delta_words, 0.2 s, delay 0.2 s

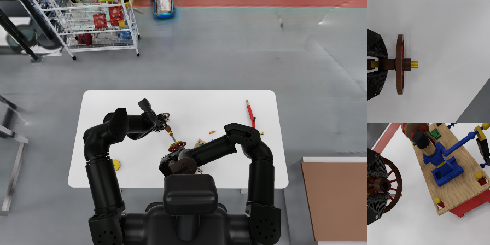R -39 1195 332, 12 80 59, -84 40 -37, 23. L -126 1284 519, 12 93 36, 83 -29 47, 18. Camera 1346, -1 93 37, 100 1 0

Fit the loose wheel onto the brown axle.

R down 47 near 11 tipaway 3 ccw 6 tipright 5 close 23 L right 0 tipaway 0 close 18
